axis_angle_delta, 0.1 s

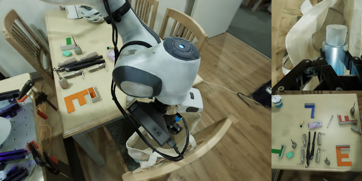R 545 -275 87, 2 0 -100, -18 98 -1, 35. Camera 353 -426 584, 31 54 -78, 87 -50 0

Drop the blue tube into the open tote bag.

position: 1.7 -0.8 -1.8; rotation: 0.03 0.26 -0.97 4.4; gripper: 0.7
